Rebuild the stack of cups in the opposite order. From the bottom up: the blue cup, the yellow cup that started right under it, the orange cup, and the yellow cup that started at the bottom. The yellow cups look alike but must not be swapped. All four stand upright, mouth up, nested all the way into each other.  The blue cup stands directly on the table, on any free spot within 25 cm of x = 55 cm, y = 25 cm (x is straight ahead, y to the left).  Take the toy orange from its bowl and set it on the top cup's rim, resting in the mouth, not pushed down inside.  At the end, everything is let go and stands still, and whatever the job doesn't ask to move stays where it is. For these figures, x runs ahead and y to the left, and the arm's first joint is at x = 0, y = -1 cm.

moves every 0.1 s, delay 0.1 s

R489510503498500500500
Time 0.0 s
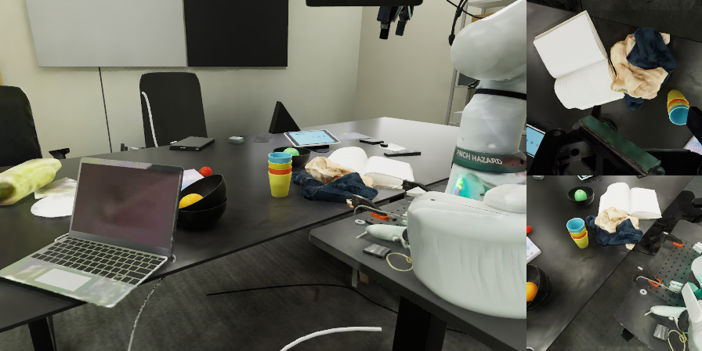C518 R587482502497597525429516431088e645428381

R478519505497500500500
R478518506
R472523508497501500500
R468525510497501500500
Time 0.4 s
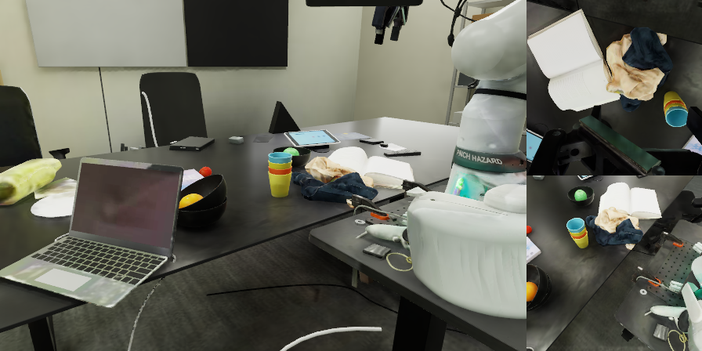C518 R583486503498597523430515430088e644426384

R463529511497501500500
R470523509
R469524509497501500500
R467525510497502500500
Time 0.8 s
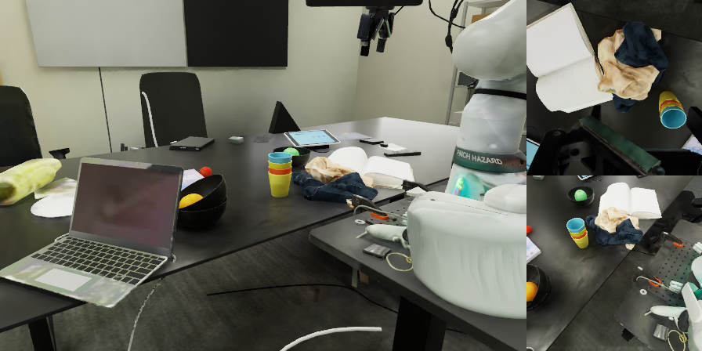C518 R575493505498598520431513429088e640420391

R462527511497502501500
R470520510497502500500
R468521511497501500500
R466522512497501500500
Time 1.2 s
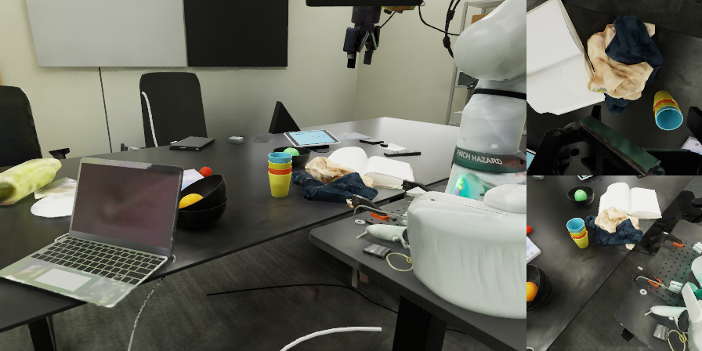C518 R566502507499599517431511428088e634415400

R460525513497501501500
R468519511497502501500
R466521512497502500500
R465522513497502500500
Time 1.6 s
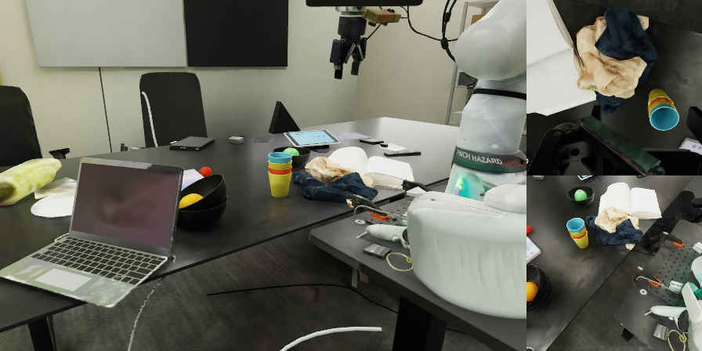C518 R558510509499599514431509428088e628412409

R460525514497502500500
R467520512497502500500
R465522513497502500500
R463523513497501501500
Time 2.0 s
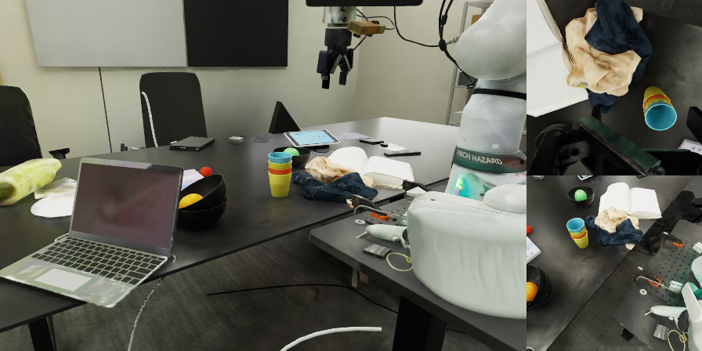C518 R550517511500599511431508428088e621410418

R459526514496501501500
R466520511497501501500
R465522512497502501500
R463524513497502501500
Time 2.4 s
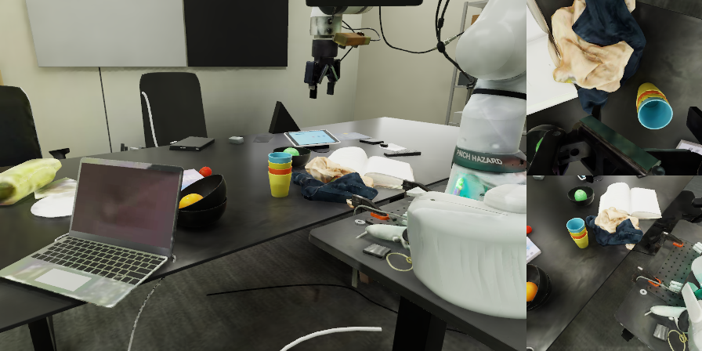C518 R541524513500600509432506427088e613409427

R459528513497502501500
R467522511497502500500
R466525512497502500500
R465527512497502501500
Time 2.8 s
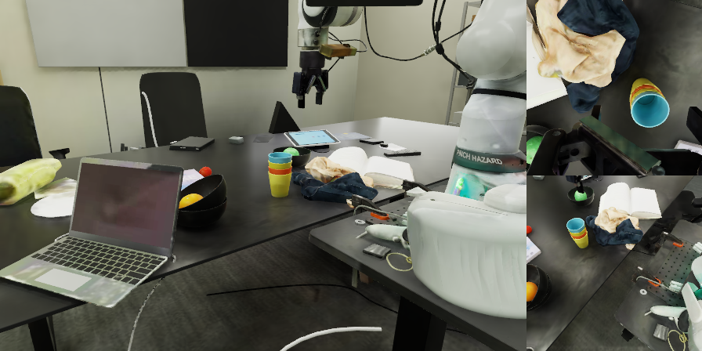C518 R534531515500600506432504427088e607411435

R462531513497502501500
R469525511497502501500
R469528511497502501500
R469531511497502501500
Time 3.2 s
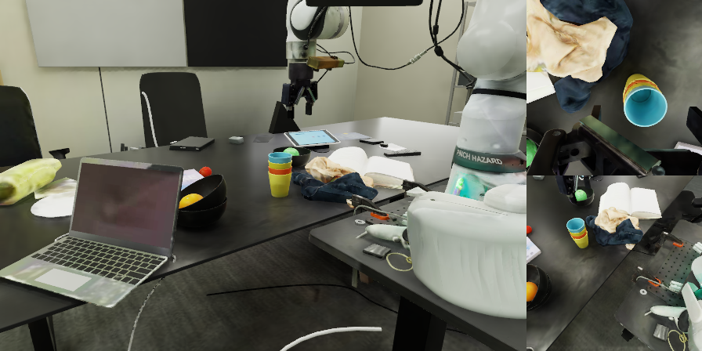C518 R526540517501600503432502427088e598414445

R468533511497501501500
R472528509497501501500
R475526508
R479523508
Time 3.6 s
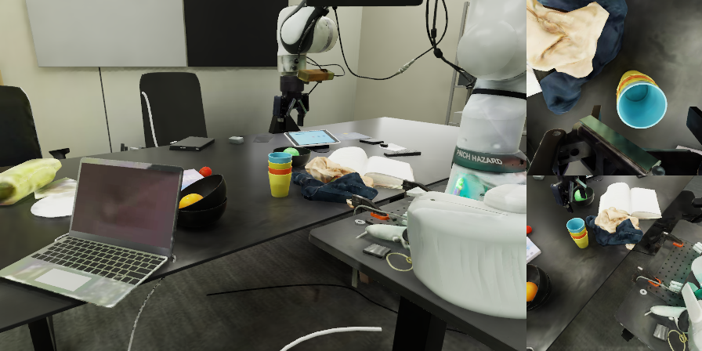C518 R520550519501600500432501426088e592418452

R482520507
R484517506
R486513506
R487510506
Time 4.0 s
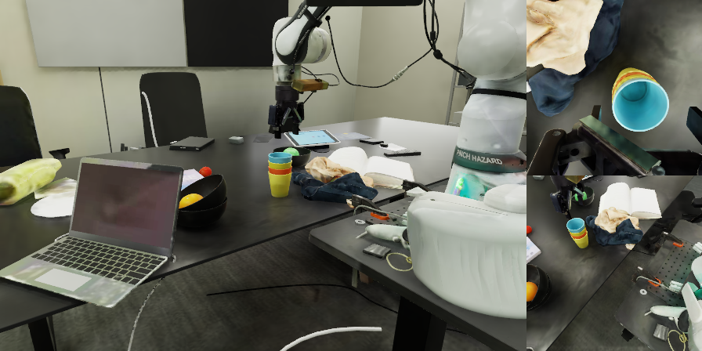C518 R517555520501600499432500426088e588421456

R488508506
R489508505
R490508505
R490508505
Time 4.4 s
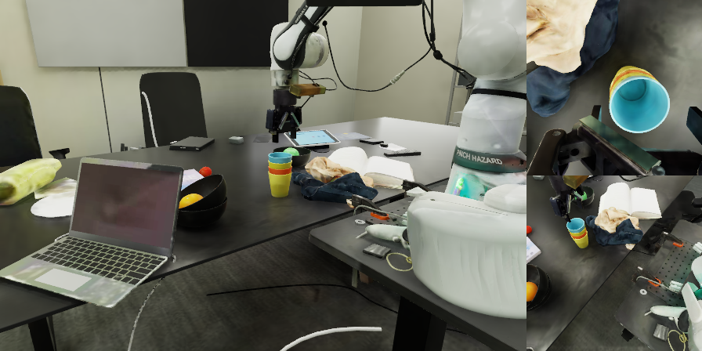C518 R515559520500600499432499427088e586423458

R491505505
R492502506
R493500506
R494499505
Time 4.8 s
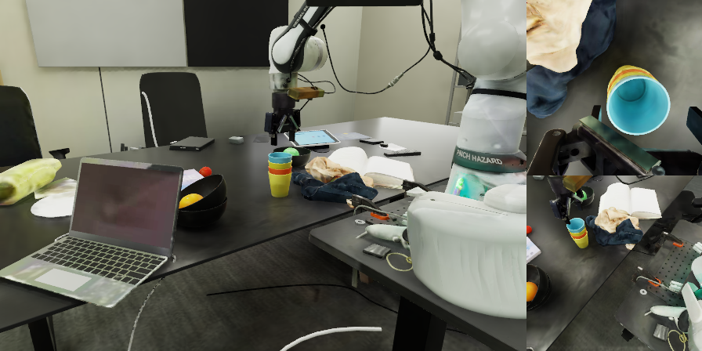C518 R515561520500600498432499427088e585424459

R495498505
R495498505
R495498505
R495499505
R496499504
R496499504
R496499504
R496499504
R496499504
R496499504
R497499503
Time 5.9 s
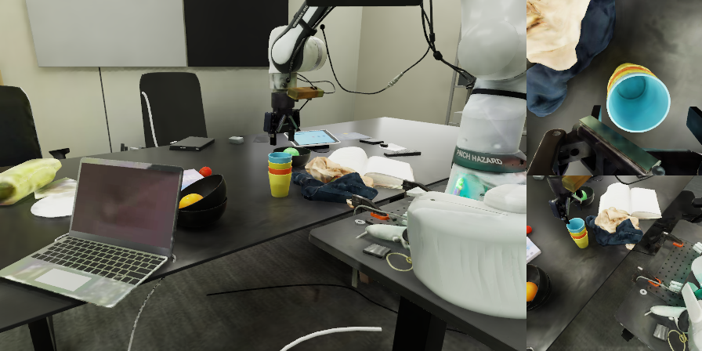C518 R514560521500600499431499427088e585424459

R498499503
R499500502
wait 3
R499509501
R499516501
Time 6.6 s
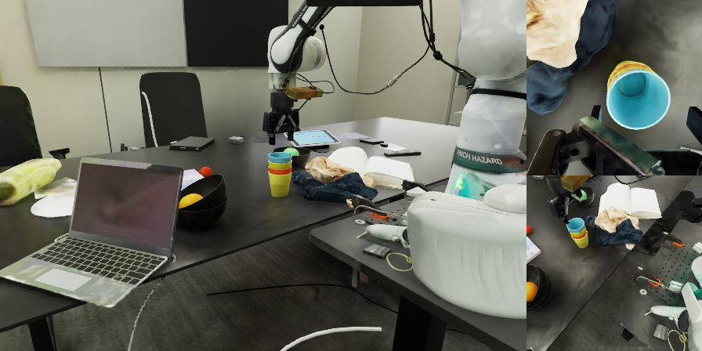C518 R513560521499600499431499428088e584424460

R499521501
R499522501
R499519501
R499514502
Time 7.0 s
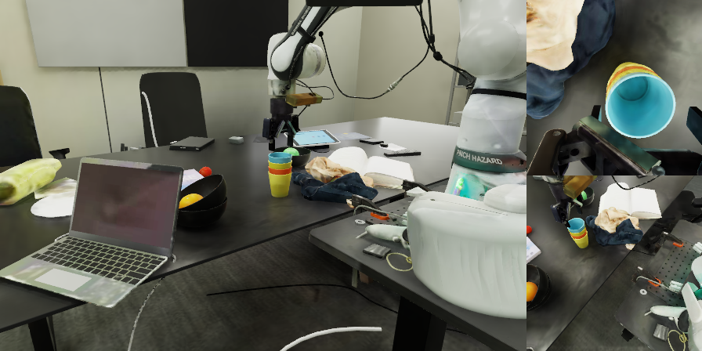C518 R513566521500600499431499428088e583426462

R499511502
R499509503
R500509502
R500509502
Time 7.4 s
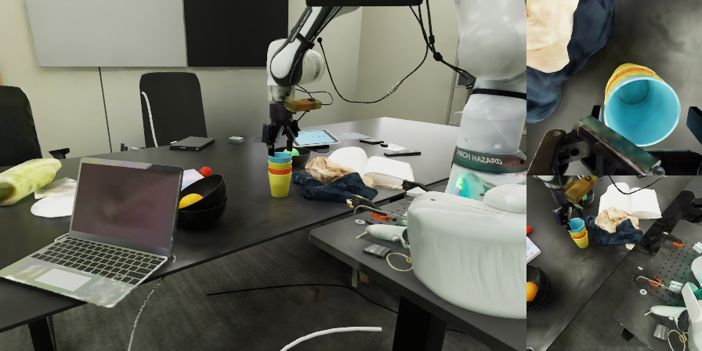C518 R513569521499600499431499428088e581428463

R501507502
R501504503
R501502503
R501500503
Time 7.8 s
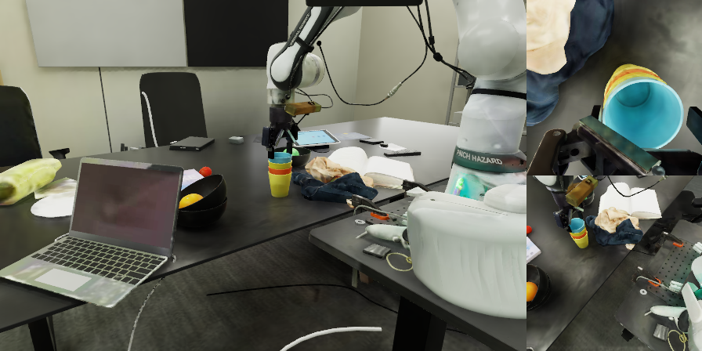C518 R513572521499600499431499428088e580429464

R501499502
R502499502
R502500502
R502500502
R502500502
R502500502
R502500502
R501500502
R501499501
hold
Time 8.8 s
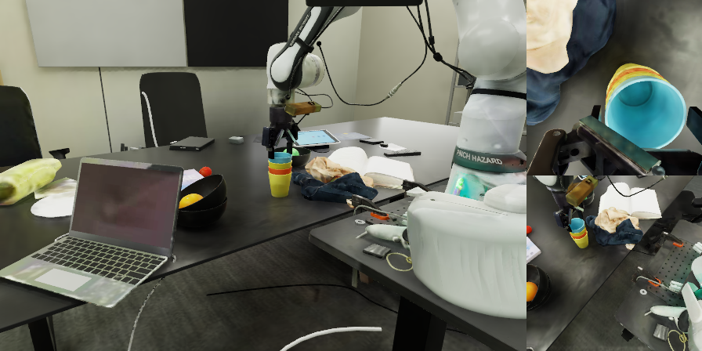C518 R513572521500600499431499428088e580429464

hold
R500499500500500500460
R500499500500500500460
R500499500500500500460
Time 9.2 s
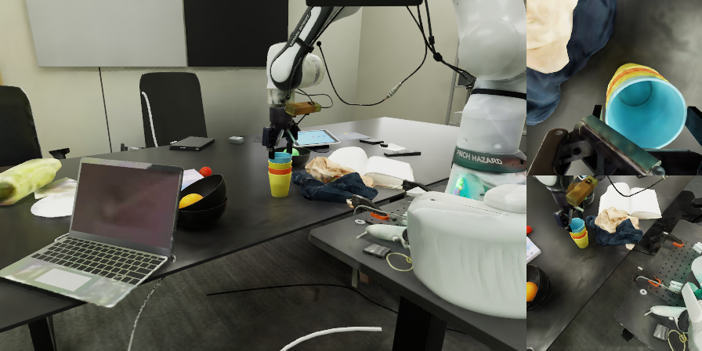C518 R513572521500600500431499428082e580429464

R501499500500500500460
R503487497499501499460
R506476495498500498460
R506452495498500497490
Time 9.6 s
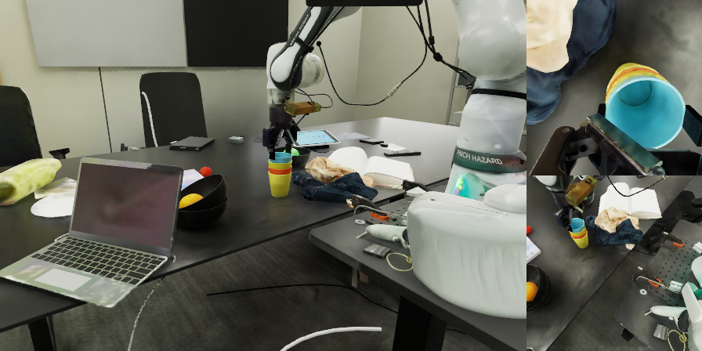C518 R513571522500600500431500428078e581428463

R507431494
R494419490
R483417485499500500490
R470438479
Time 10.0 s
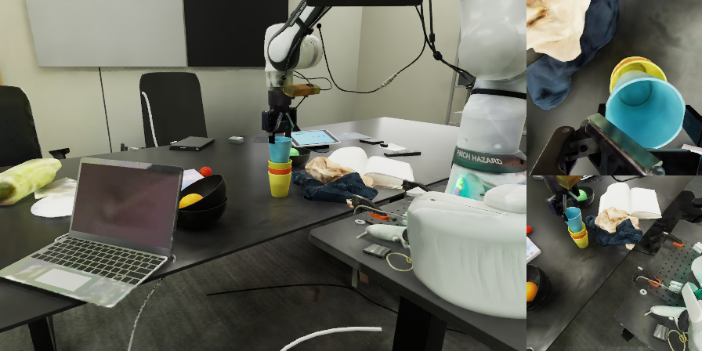C518 R511552523502600501431502427078e584424458

R462460476
R459479476497501500490
R468491482496501500490
R466499485496501499490
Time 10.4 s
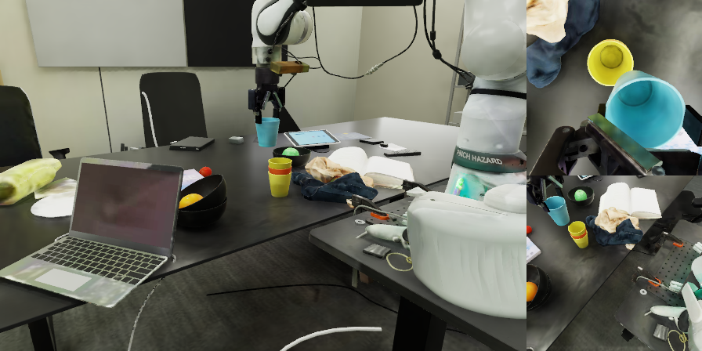C518 R501541518500600502431502427078e585421454

R463504487496500499490
R456506486496500499490
R463505488497500499490
R465513489497500499490
